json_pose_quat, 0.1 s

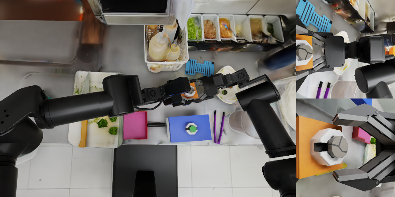R 412 -202 48, -19 80 -57, 97 23 0, 64. L 406 -178 125, 20 -84 -50, -97 -23 0, 64. Camera 293 -6 707, 14 -1 -99, 0 -100 1
{"right": {"position": [0.412, -0.202, 0.048], "rotation": [0.362, -0.550, -0.695, -0.287], "gripper": 0.064}, "left": {"position": [0.406, -0.178, 0.125], "rotation": [0.308, 0.680, -0.538, 0.392], "gripper": 0.064}}

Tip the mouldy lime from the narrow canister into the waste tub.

{"right": {"rotation": [0.362, -0.550, -0.696, -0.287], "gripper": 0.054}, "left": {"position": [0.406, -0.181, 0.122], "rotation": [0.309, 0.679, -0.539, 0.391], "gripper": 0.065}}
